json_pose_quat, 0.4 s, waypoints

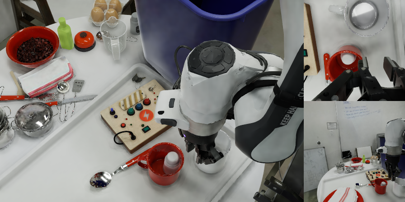R 381 87 149, 0 -4 -100, -92 39 -1, 32. Camera 258 466 914, 30 -48 -82, -85 -53 0
{"arm": {"position": [0.381, 0.087, 0.149], "rotation": [0.013, 0.553, -0.833, 0.017], "gripper": 0.032}}

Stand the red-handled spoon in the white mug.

{"arm": {"position": [0.459, 0.133, 0.132], "rotation": [0.048, 0.548, -0.835, 0.031]}}
